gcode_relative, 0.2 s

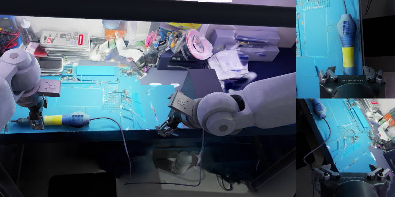R 473 4 128, 56 22 -80, 79 -45 42, 102. L 515 381 46, 20 -5 -98, -98 7 -20, 76. Camera -4 212 864, 58 -19 -80, -12 -98 14

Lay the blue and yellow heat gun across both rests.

T1 G91 G1 X0.0 Y0.0 Z0.0 A0.0 B0.0 C0.0 S101.8
T2 G91 G1 X2.5 Y-1.2 Z-8.0 A0.1 B-0.3 C0.0 S75.8
